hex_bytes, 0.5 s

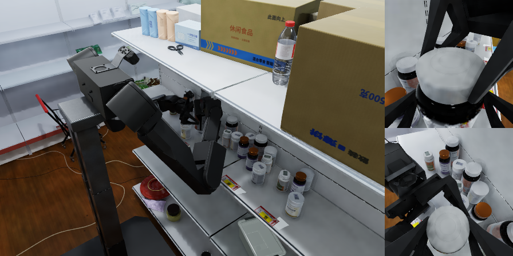R 43 682 1158, -19 59 78, 97 1 24, 49. L 43 734 1155, 83 20 -52, -53 -1 -85, 86. Camera 870, 0 56 83, 100 0 0

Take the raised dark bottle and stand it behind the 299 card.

7FD7FD7FE80D80B7FEED87F97FD7FC7E780B7FFAF3
